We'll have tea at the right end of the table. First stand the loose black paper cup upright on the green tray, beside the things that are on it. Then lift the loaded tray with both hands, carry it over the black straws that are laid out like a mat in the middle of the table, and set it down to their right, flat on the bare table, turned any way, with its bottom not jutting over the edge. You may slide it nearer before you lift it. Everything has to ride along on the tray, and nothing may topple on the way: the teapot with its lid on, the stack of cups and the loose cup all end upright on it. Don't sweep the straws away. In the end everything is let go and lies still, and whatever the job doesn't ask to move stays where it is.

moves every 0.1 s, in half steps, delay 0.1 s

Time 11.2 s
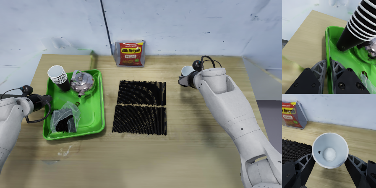C559 R552681379490577563599499517064e580628261 L384700365511575566597478509010e387637244

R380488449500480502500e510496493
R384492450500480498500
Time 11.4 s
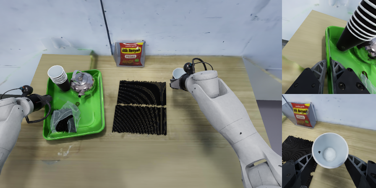C559 R538679373484577562597500524061e581628260 L384700365511575566597478509010e387637244

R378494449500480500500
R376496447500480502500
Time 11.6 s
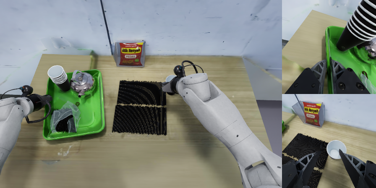C559 R529678370482577562596499529060e580629259 L384700365511575566597478509010e387637244

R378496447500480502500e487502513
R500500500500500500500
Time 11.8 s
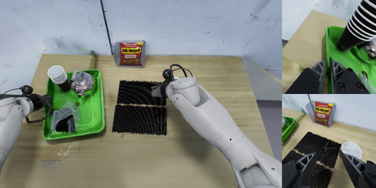C559 R517678364477577560594500535060e578630260 L384700365511575566597478509010e387637244

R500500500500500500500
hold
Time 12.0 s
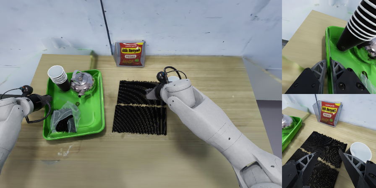C559 R516678364477577560593500536060e579629261 L384700365511575566597478509010e387637244

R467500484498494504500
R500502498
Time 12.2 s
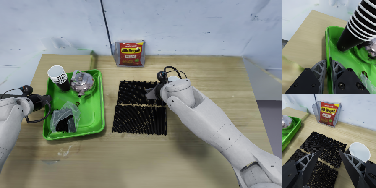C559 R514678363476576560593501537060e579629261 L384700365511575566597478509010e387637244

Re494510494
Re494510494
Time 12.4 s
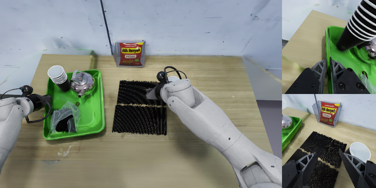C559 R514678363476576560593500537060e578630261 L384700365511575566597478509010e387637244

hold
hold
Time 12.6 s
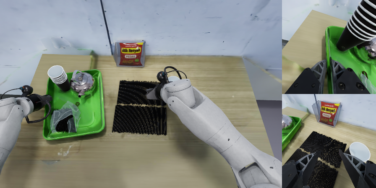C559 R514678363475577559593501537060e578630260 L384700365511575566597478509010e387637244

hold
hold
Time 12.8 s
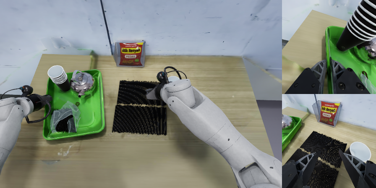C559 R514678363475577559593501537060e578630260 L384700365511575566597478509010e387637244

R504490494500500500522
R505482486500500500522
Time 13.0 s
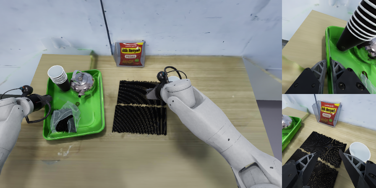C559 R514678363475577559593501537069e578630260 L384700365511575566597478509010e387637244

R533478482502500500513
R557478482e557450480
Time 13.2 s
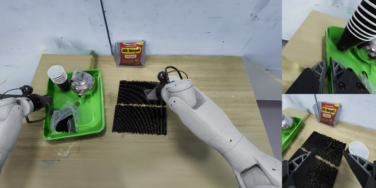C559 R515676361475576559593501537081e580629259 L384700365511575566597478509010e387637244

R572494495e557440484
R573506507
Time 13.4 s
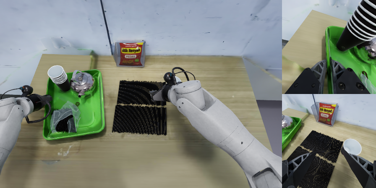C559 R521674360475576560593502537081e585625256 L384700365511575566597478509010e387637244

R569516509
R547512507
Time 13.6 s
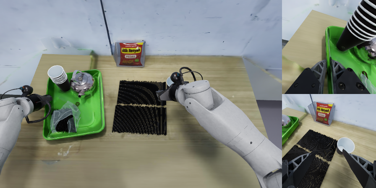C559 R530676361475576560593501537081e589621255 L384700365511575566597478509010e387637244

R536508505
R535508505e514474499
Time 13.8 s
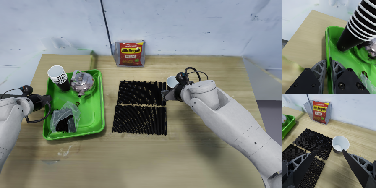C559 R532677361475576560593502538081e591619254 L384700365511575566597478509010e387637244

R541508507e516472499
R532506504
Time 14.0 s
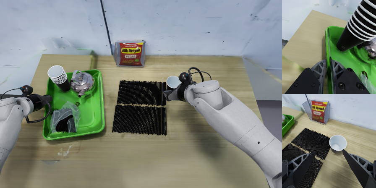C559 R536677362475576560593501537081e592617254 L384700365511575566597478509010e387637244

R526506504
R522504502
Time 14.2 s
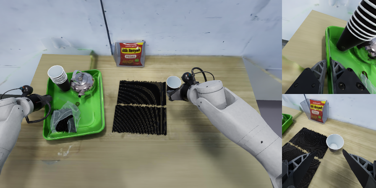C559 R538678362475576560593501537081e593616253 L384700365511575566597478509010e387637244

R514502501
R512502503
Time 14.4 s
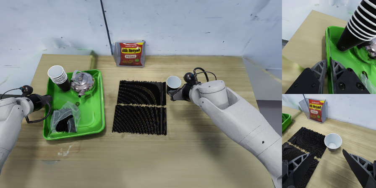C559 R540678362475576560593501537081e593615253 L384700365511575566597478509010e387637244

R512504503
R518504503
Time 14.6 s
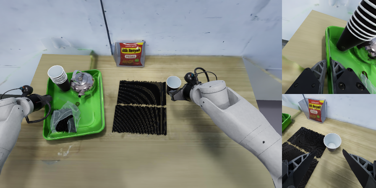C559 R541679362475576560593501537081e593615253 L384700365511575566597478509010e387637244

R518502503
R512500501e504488504
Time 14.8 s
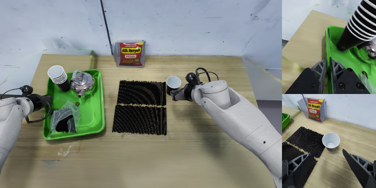C559 R542679362475576560593501537081e594614253 L384700365511575566597478509010e387637244

R504500502e502490504
hold
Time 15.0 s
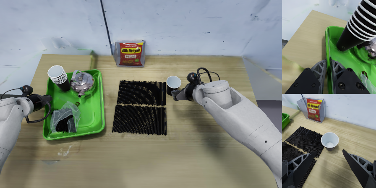C559 R543679362475576560593501537081e594613253 L384700365511575566597477509010e387637244

hold
hold
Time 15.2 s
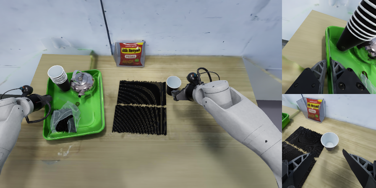C559 R543679362475576560593501537081e594613253 L384700365511575566597478509010e387637244

R499508508
R497516514
R488534527
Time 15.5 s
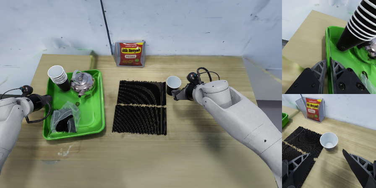C559 R543681364476576560593501537081e593614254 L384700365511575566597478509010e387637244

R483548539
R481556544
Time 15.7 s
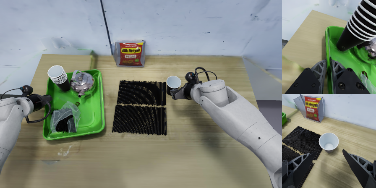C559 R541685368475576560593501537081e590617258 L384700365511575566597478509010e387637244

R485554541
R490536527
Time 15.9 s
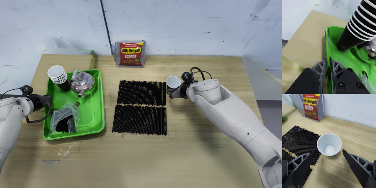C559 R540689371475576560593501537081e587619260 L384700365511575566597478509010e387637244

R492526521
R492524523
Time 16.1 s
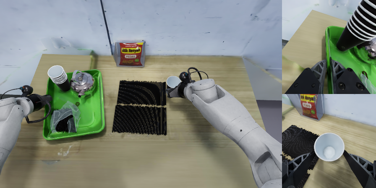C559 R539693374476576560593501537081e584621264 L384700365511575566597477509010e387637244

R493518515498500500478
R498508504498500500478
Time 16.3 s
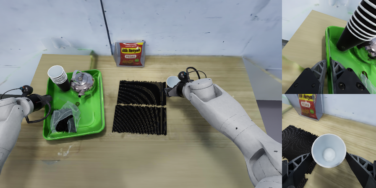C559 R538695376476576560593501537073e582621265 L384700365511575566597477509010e387637244

R500500500500500500487
R498500498500500500494
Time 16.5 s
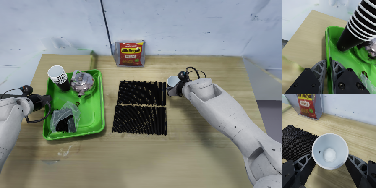C559 R539695376476576560593501537065e582621265 L384700365511575566597477509010e387637244

R498500498500500500494
R498500498500500500494
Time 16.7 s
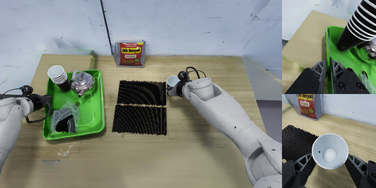C559 R539695376476576560593501537065e582621265 L384700365511575566597477509010e387637244

R498492498500500500504
R500482500
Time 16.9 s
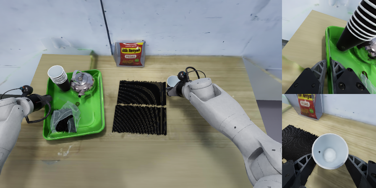C559 R538695376476576560593501537065e582621265 L384700365511575566597477509010e387637244

R502458502
R502438504
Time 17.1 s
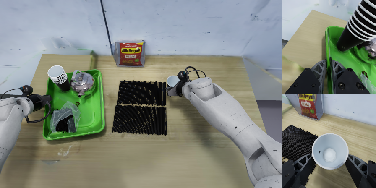C559 R538693375476577559593501537065e583621265 L384700365511575566597477509010e387637244

R500454506
R498482504
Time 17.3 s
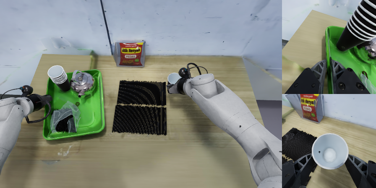C559 R538687376476576560593501537065e584619265 L384700365511575566597477509010e387637244

hold
hold
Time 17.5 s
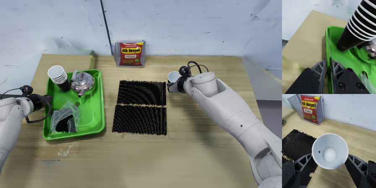C559 R538687376476576560593501537065e584619265 L384700365511575566597477509010e387637244

R485492493500498500500
R471484486500496500500
R444472474500492500500
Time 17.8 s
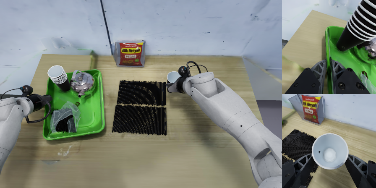C559 R535685375475576559593501538065e584619264 L384700365511575566597477509010e387637244

R429466465500492500500
R410466447500488500500
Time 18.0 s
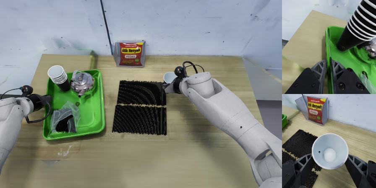C559 R529682372474577559592501540065e584619264 L384700365511575566597477509010e387637244

R400472429500486500500
R398480417500484500500
